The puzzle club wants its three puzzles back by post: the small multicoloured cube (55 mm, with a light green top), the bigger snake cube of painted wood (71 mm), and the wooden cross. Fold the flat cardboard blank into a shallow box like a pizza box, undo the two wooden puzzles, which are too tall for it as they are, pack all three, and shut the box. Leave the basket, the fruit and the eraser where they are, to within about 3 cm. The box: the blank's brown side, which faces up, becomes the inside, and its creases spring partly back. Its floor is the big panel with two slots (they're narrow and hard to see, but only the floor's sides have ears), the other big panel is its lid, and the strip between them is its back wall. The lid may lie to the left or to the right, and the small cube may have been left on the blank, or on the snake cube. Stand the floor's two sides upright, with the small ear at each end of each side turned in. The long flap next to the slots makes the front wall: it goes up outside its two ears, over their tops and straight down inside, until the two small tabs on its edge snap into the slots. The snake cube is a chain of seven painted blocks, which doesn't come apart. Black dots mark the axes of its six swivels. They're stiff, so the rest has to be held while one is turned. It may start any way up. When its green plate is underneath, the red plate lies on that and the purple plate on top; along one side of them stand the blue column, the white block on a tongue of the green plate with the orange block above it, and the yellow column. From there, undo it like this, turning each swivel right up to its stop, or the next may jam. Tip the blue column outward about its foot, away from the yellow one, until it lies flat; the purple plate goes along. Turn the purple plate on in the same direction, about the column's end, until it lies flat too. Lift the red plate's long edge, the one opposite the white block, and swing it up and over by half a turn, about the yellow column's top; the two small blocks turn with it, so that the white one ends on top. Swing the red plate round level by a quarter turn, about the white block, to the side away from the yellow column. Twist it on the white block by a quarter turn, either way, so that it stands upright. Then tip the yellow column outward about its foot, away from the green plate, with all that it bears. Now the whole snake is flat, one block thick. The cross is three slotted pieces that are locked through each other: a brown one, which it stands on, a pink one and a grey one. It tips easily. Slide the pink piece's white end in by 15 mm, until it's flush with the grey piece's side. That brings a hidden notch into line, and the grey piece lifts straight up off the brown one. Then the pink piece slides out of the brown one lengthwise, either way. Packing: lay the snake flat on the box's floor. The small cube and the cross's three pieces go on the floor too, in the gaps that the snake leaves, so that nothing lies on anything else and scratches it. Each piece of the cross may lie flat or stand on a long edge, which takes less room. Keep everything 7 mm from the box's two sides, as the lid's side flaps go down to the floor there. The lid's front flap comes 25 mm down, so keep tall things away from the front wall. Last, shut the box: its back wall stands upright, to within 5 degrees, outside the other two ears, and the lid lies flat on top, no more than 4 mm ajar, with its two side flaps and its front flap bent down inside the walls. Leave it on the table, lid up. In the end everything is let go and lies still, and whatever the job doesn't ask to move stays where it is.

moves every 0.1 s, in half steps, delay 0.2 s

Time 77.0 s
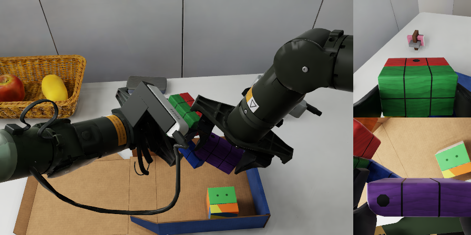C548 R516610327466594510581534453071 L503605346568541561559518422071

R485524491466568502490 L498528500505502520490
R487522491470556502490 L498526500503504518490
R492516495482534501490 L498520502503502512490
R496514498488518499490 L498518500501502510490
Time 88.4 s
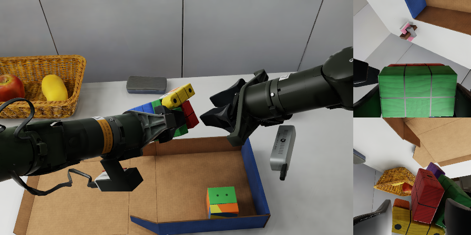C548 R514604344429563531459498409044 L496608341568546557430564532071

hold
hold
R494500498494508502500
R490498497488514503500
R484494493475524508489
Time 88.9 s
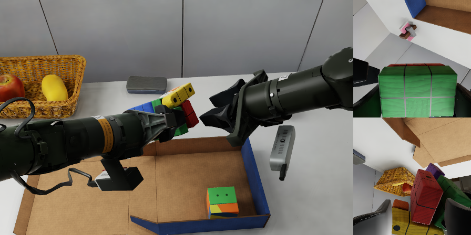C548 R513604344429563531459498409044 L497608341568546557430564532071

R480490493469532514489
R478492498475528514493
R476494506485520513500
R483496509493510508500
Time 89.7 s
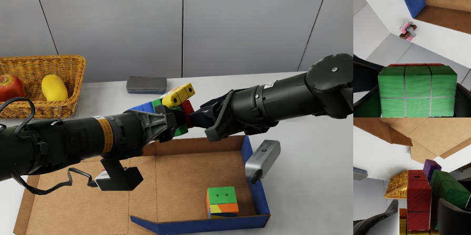C548 R509605342430564532443477421032 L497608341568546557430563532071

R498490506
R498492504
R500496502
hold
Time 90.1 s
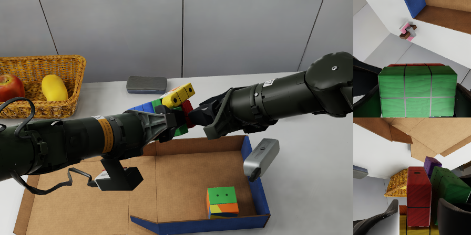C548 R508604343430563533443477421032 L497608341568546557430563532071

hold
R500500504
R498504506
R495508508
R491510507
R489510509
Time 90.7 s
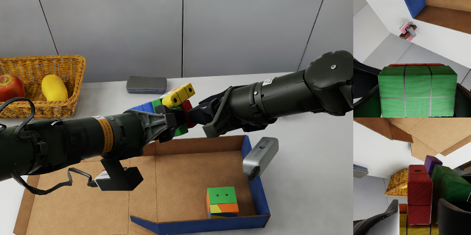C548 R508605344430563533443477421032 L497608341568546557430563532071

R489510509
R487510507
R485510507
R485510509
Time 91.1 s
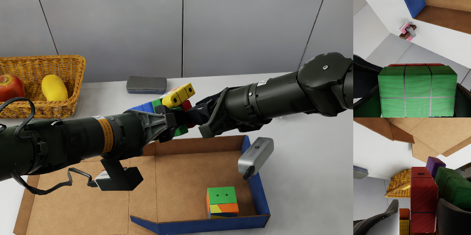C548 R506607345430563533443477421032 L496608341568546557430563532071

R485512509
R490508505
R496504504
hold
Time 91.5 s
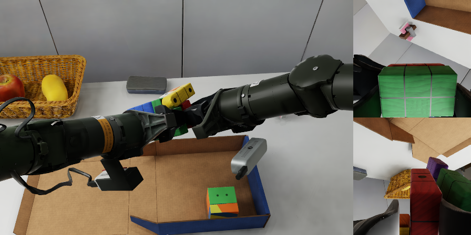C548 R504608346430563533443477421032 L496608341568546557430563532071

hold
R496498500500500502477
R494498496500500502477
R498500500502500500487
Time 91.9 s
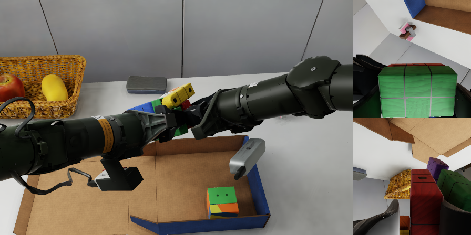C548 R503608345429563532443477421023 L496608342567546557429563532071

R500500502502502500487
R500500502500502500487
R502500500
hold
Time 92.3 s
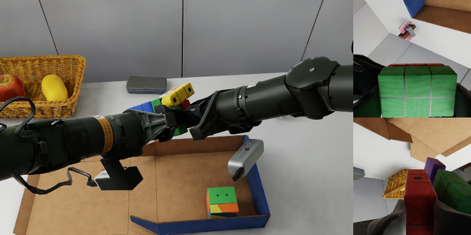C548 R503608346429563533443477421023 L496608342567546558429563532071

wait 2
R510504501508494495490 L506498496498502498490
R520506499515488491490 L510496495
R538512499527476482490 L519494493496504494490
R552516496538466475490 L527490492496506494490
R560518498546458467490 L528490494497506492490
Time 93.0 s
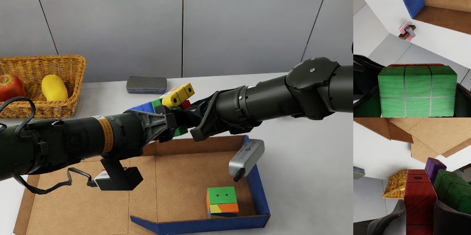C548 R504608345429563533444479420023 L497608341568547557429563532071

R564522502551456463490 L526486496495502490490
R560526506547460465490 L518486499495500490490
R555526510542464467490 L514482503495496490490
R547528511532474472490 L505482508495494490490
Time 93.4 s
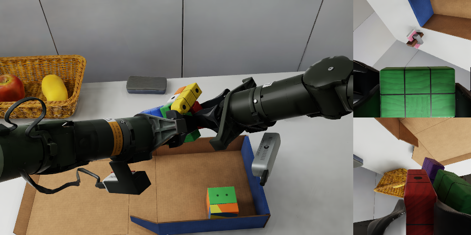C548 R509607344429563532458498410023 L502608339572547552432564537071

R541530511524484476490 L499480512497492490490
R539530511519490479490 L495480514497490490490
R537530511517492479490 L493480514497490490490
R537532511517492479490 L493480514497490490490
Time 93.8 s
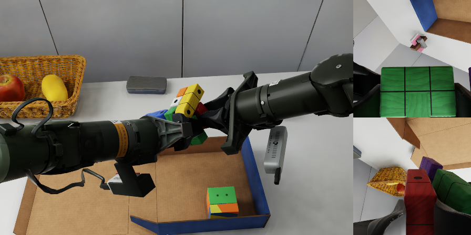C548 R511607344429563531466508406023 L504609338573547550433564538071

R537532513515492481490 L491480515495490490490
R535532512515492481490 L491482513497490492490
R535532512515492481490 L491480513495490490490
R535532512515494481490 L491480515497490492490
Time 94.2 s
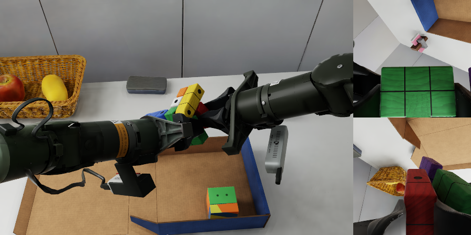C548 R511607344429563531467509406023 L504609337573547550433564538071

R535532512515494481490 L491482515497490492490
R537532513515494481490 L491482515497490490490
R537532513515494481490 L491480515497490492490
R535532512515494481490 L491480515497490492490
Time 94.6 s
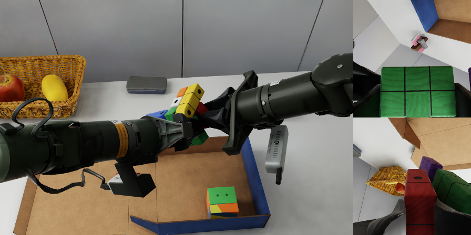C548 R511607344429563531467509406023 L504609337573547549433564538071

R535534512513494481490 L491482515497490492490
R500500500500500500490 L500500500500500500490
hold
R504504502
R504504502504496496490
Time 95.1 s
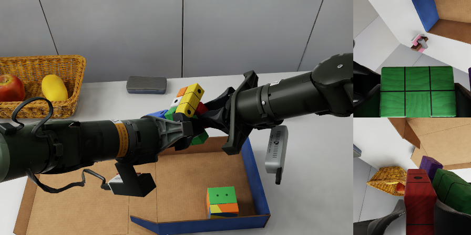C548 R511607344429563531467508406023 L504609337573547549434565537071

R504504502504496496490
R506506500500500498490
R506506500498504500490
R506508498490512505490
R508512497481518509490
R510512495475524512490
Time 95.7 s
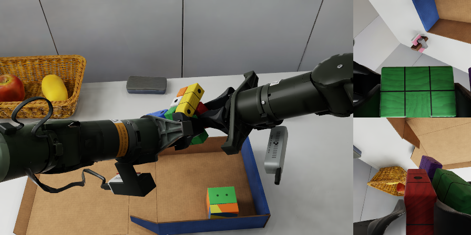C548 R511607344428563531465506406023 L504608338573547550434565537071

R511514493471528514490
R513514493469532514490
R512514495469534514490
R512516495465536516490
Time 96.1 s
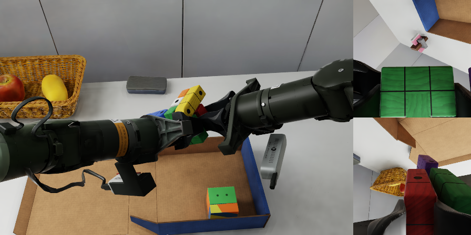C548 R511607342427562531458495410023 L504608337573546549434565537071

R510516495463538517490
R511514493461540517490
R509514493461540517490
R508512495469530514490
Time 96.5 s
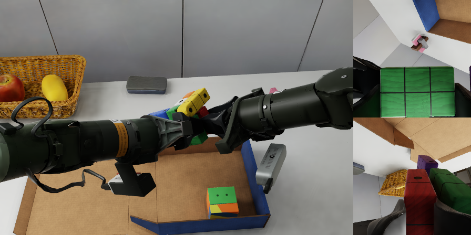C548 R511608341428561533447482417023 L504608337574546549434565537071

R506508498477522510490
R506506498483518509490
R506506500485516507490
R506506500486514505490
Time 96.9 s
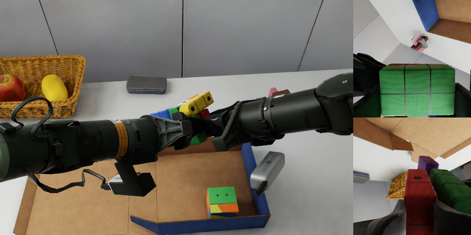C548 R511609341428561533442474423023 L504608338573546550434565537071

R506506500488512505490
R506504500490512505490
R506504502494508504490
R506504502496506502490
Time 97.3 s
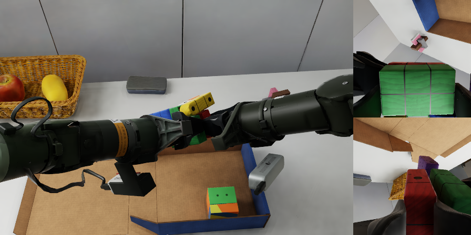C548 R511609340428561534440469426023 L504608338573546550434565537071

R506502504
R504502504
R504502504
R504502504
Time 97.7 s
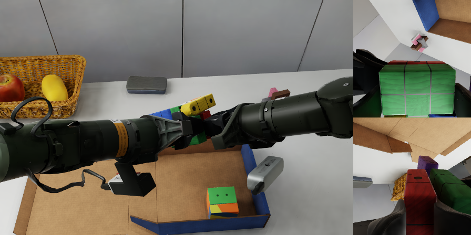C548 R511610340428561534439467428023 L504608338573546550434565537071

R504502504
R504500504
R504502504
R504502504
R504502504
R504502502
R504504500
R506508494
R507510492500500498490
R507514488
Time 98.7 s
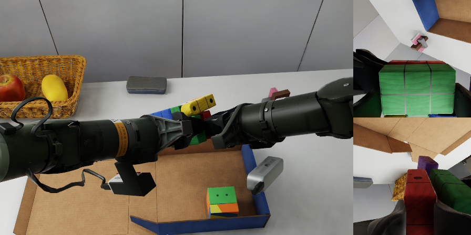C548 R512610340428560534438466429023 L504608337573546550434565537071

R505516486
R507518488504496494490
R509518493509492491490 L498500504
R512520497519484483490 L498500504
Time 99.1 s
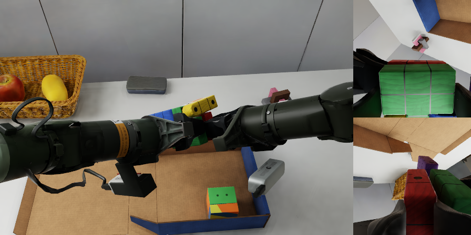C548 R512610339428560535438467429023 L505608337574546549434565538071

R516522499528476478490 L498500504
R520522503532472474490
R520520503534470474490
R520520507536470474490
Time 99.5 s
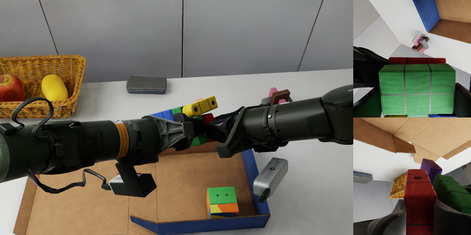C548 R514611340429561536443481420023 L505608337574546549434565538071

R520520507536470474490 L496502502
R517518509534468474490 L496502502
R517516511532466476490 L496502502
R515516513532466476490 L496504502
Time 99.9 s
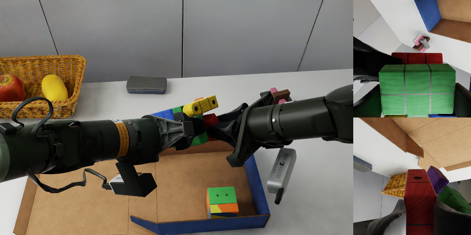C548 R516612342431562538453501412023 L505608337574546549434565538071

R515516517532464476490 L496504504
R511514511523474482490 L496504502
R506512506513484487490 L496504502
R504512502505490492490 L496504502
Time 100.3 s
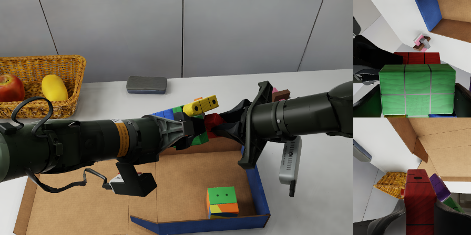C548 R519613344431562537470523407023 L505608337574546549435565538071

R502512500502492494490 L496504502
R502512500502494494490 L498502502
R502512500502494494490
R502510498500496496490
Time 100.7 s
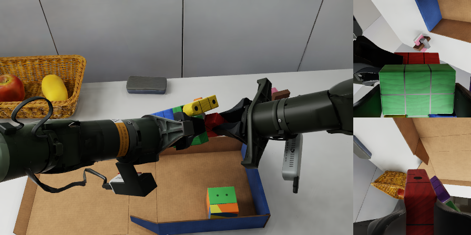C548 R519613345431562537473525407023 L505608337574546549435565538071

R502508498
R502506498
R502506500
R502504500
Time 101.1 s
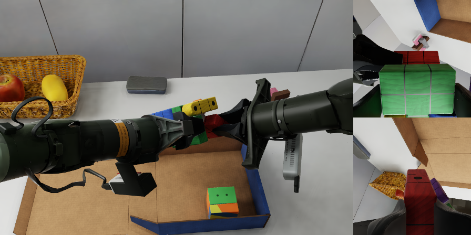C548 R519614345431563536475525407023 L505608337574546549434565538071

hold
hold
R502504498
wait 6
R500502500500500498518
R500502500500500498518
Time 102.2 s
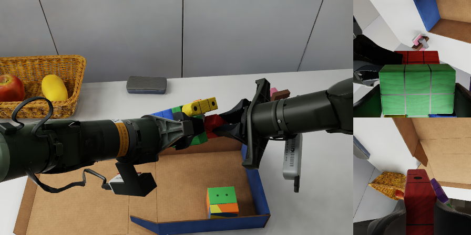C548 R519614345431563536475526407023 L505608337574546549434565537071

R496500496500498500511
R479482485502492506500 L515496487500506496490
R473480482501490508500 L517496485500508496490
R477480486499492508500 L515496487498506496490
